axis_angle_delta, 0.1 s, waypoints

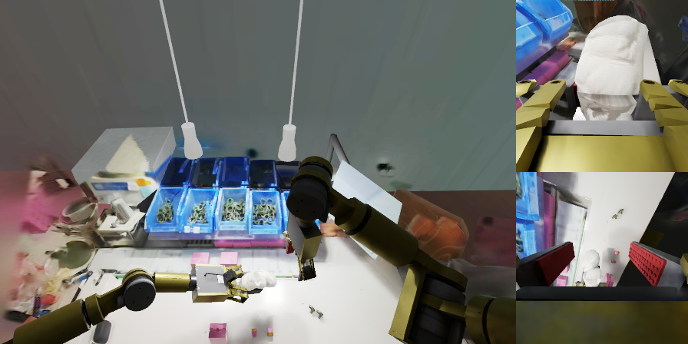R 408 -103 254, 0 1 -100, -96 -29 -1, 76. L 411 11 133, 22 -84 -50, -97 -26 1, 38. Base. Camera 59 2 905, 75 0 -66, 0 -100 0

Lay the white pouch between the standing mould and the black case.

right position: -1.8 -3.2 -0.8; rotation: 0.04 0.01 1.00 9.3; gripper: 7.6
left position: 0.1 6.9 -3.9; rotation: 0.97 0.23 -0.01 10.7; gripper: 3.0
base: 0.0 0.0 0.0
